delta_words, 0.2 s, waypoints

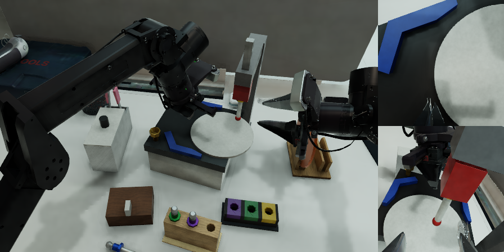R 159 402 449, -89 24 38, 30 -32 90, 42. L 1 465 516, 23 93 29, 77 1 -64, 0. Camera 606, 0 70 72, 100 0 0

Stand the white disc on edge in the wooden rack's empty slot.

R right 12 down 11 near 3 tipaway 12 cw 1 tipright 4 close 1 L left 2 up 2 tipaway 0
